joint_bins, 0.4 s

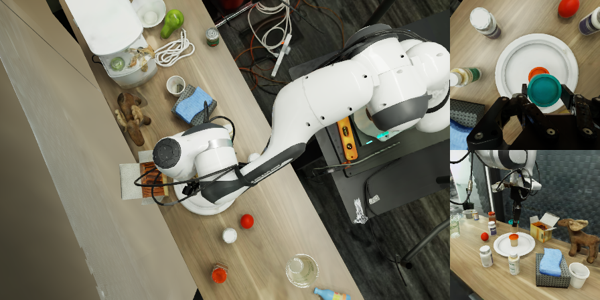R joints 0 25 0 -97 7 113 37, 624 31 137, -15 13 -98, 65 76 0, 51. Camera 592 142 1321, -4 -14 -99, -95 32 0

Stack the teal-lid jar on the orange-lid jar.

128 130 129 127 128 131 128 33
